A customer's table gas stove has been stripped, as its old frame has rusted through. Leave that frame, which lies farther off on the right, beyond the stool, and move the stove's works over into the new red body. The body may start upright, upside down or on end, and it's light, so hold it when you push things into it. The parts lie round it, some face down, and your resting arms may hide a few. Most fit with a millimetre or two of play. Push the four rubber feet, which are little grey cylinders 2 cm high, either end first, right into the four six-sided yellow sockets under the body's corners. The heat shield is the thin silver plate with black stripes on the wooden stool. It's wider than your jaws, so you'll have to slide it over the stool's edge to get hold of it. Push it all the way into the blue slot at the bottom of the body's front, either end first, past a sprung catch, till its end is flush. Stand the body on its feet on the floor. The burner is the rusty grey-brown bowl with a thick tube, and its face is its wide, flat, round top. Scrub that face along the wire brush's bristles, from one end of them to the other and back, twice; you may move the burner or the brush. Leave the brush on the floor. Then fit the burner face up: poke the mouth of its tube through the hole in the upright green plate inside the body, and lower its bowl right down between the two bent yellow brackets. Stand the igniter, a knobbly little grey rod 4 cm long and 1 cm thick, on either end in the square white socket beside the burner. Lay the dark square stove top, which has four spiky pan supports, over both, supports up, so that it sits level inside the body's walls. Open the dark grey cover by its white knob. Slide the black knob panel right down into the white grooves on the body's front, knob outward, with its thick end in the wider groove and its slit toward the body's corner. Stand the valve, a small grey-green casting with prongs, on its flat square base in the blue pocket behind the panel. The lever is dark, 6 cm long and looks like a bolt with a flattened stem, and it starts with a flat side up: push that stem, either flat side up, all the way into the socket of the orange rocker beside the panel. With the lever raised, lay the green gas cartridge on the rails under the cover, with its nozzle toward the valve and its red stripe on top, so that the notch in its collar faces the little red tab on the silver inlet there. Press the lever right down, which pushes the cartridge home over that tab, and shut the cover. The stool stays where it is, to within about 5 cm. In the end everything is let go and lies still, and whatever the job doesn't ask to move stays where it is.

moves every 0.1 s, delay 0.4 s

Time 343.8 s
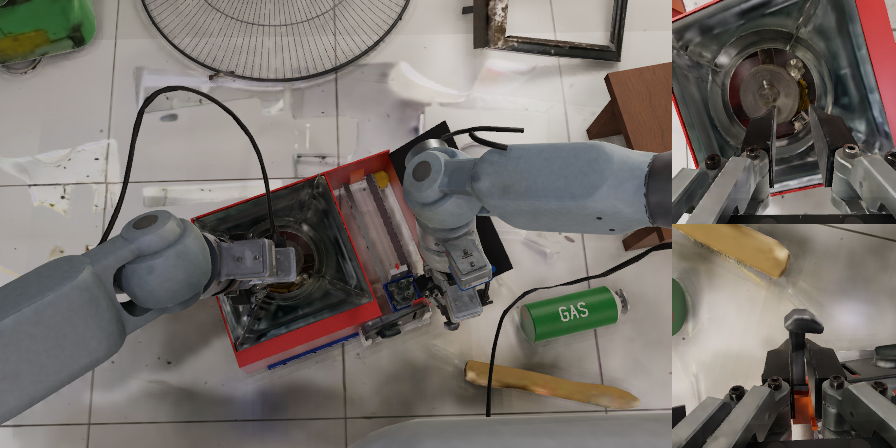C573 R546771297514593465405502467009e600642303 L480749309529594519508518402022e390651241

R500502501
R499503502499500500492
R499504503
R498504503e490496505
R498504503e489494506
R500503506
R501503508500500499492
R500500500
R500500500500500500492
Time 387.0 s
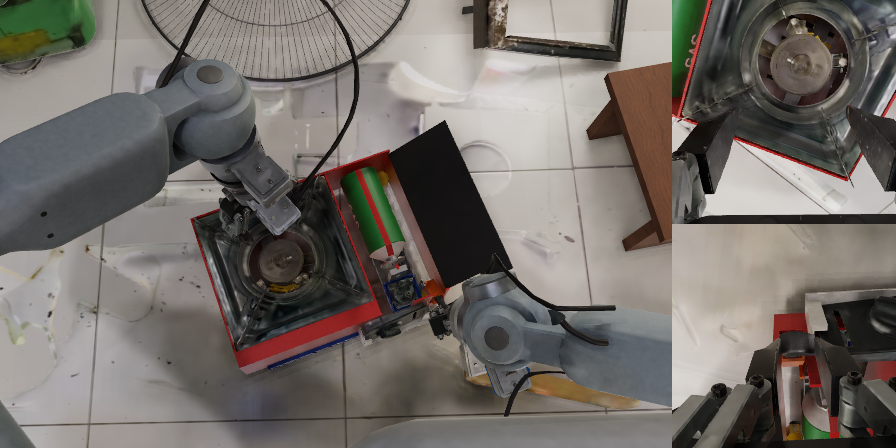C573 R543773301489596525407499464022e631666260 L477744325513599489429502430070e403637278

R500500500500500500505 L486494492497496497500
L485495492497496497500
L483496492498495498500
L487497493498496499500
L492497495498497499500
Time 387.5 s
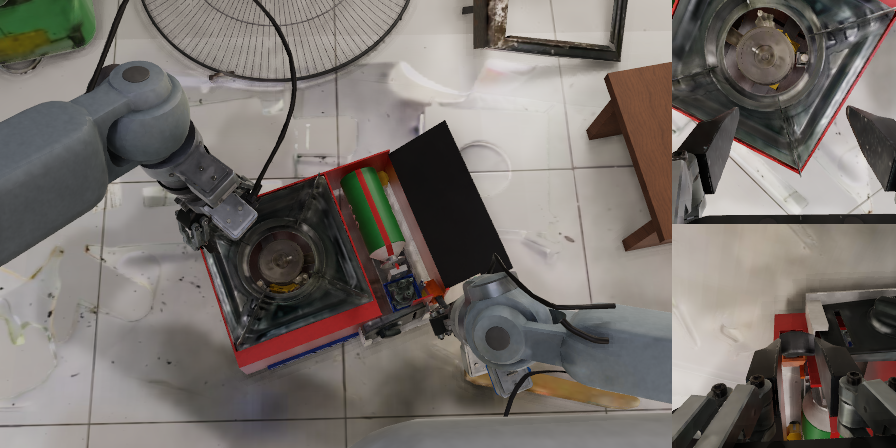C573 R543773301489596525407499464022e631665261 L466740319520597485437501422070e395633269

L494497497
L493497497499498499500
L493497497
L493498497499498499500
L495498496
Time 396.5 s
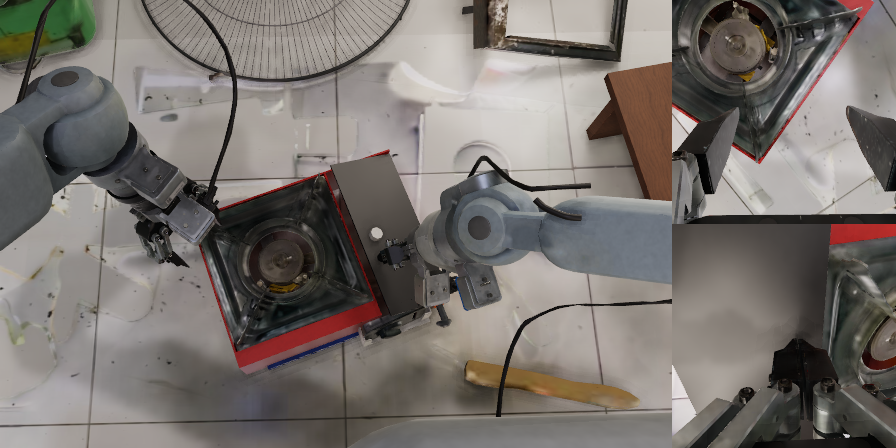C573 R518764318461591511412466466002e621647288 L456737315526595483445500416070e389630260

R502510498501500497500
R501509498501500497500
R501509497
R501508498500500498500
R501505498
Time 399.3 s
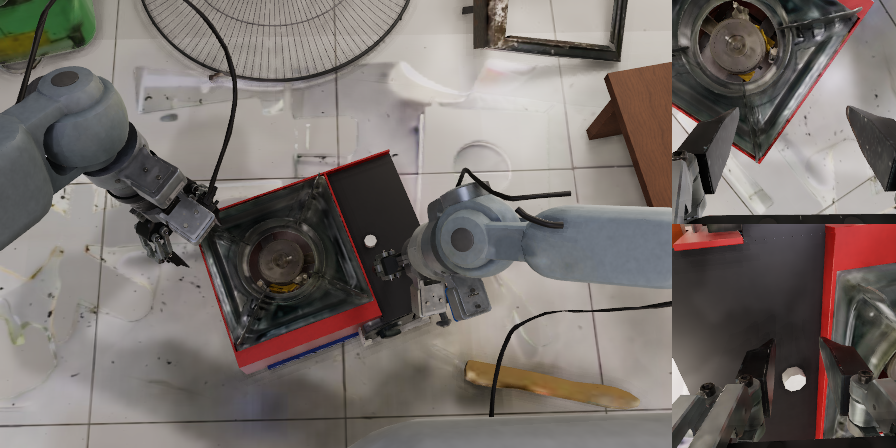C573 R519764316469594511409474466036e619648289 L456737315526595483445500416070e389630260

R497496503
R497496503
R498496503
R498497503
R497497503
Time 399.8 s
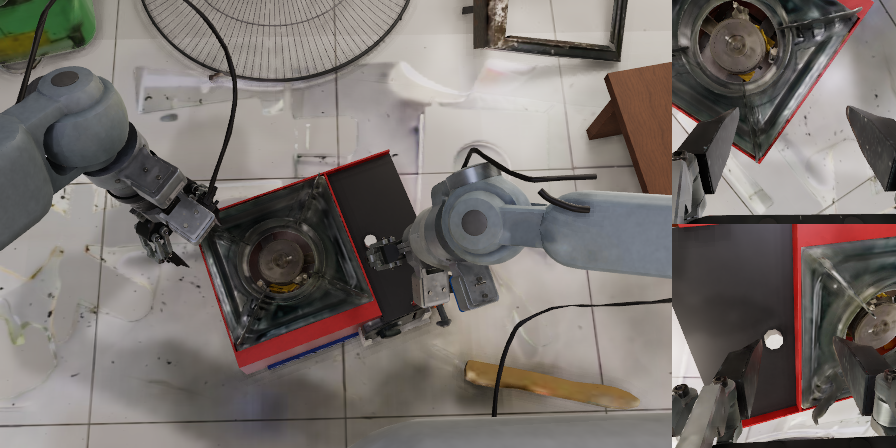C573 R518753316468594512410473466049e622644289 L456737315526595483445500416070e389630260

R497497503
R497497503
R497497503
R497497503
R498497502
R499498502
R499498501
R499499501
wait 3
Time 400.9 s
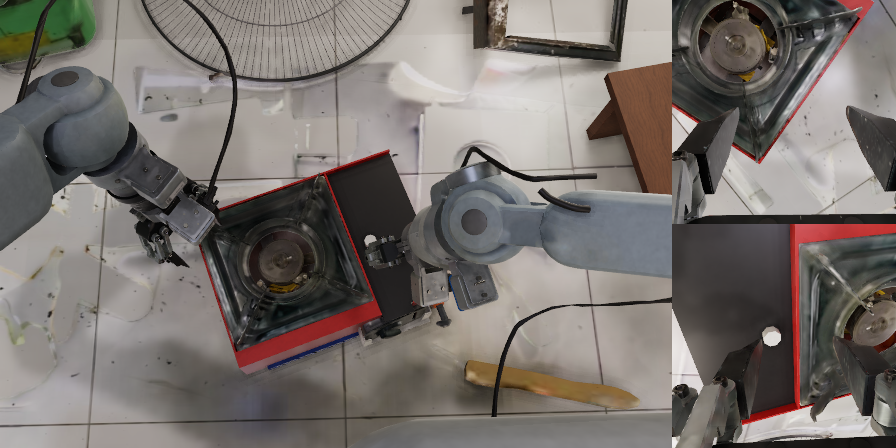C573 R518752317467594512410473466049e622644289 L456737315526595483445500416070e389630260

hold
hold
hold
hold
hold
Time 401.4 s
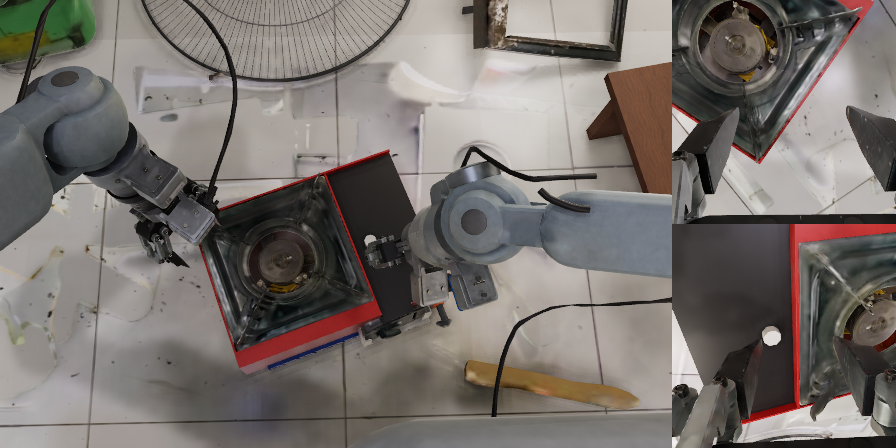C573 R518752317467594513410473466049e622644289 L456737315526595483445500416070e389630260

hold
hold
hold
hold
hold
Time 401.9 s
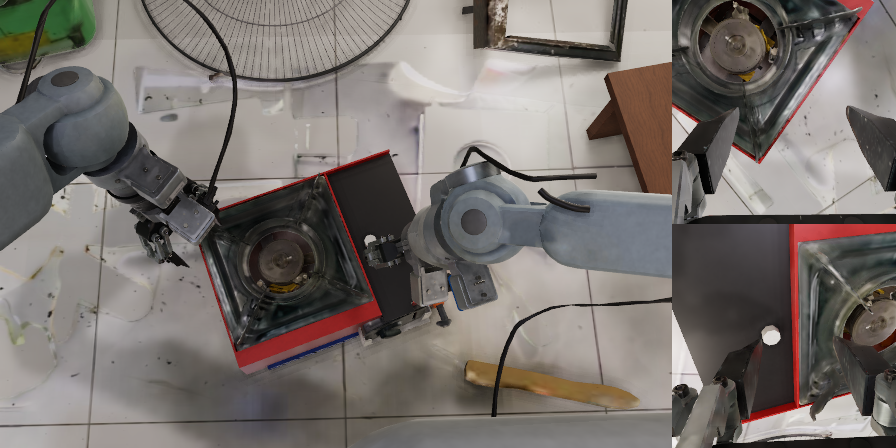C573 R518752317467594513410473465049e622644289 L456737315526595483445500416070e389630260

done
